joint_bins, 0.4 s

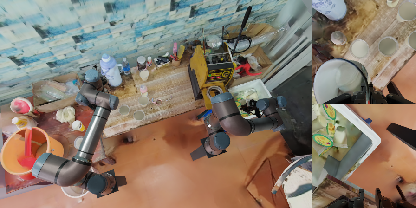R joints -4 -99 125 -94 -73 -135, 192 -749 148, 33 34 -88, -63 77 6, 22. L joints 54 -84 80 -83 -85 196, 517 272 356, 1 11 -99, -78 -62 -8, 7. Camera -83 74 1511, 36 -12 -93, -32 -95 0

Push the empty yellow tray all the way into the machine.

136 91 151 164 128 101 0 170 114 124 154 121 202 1
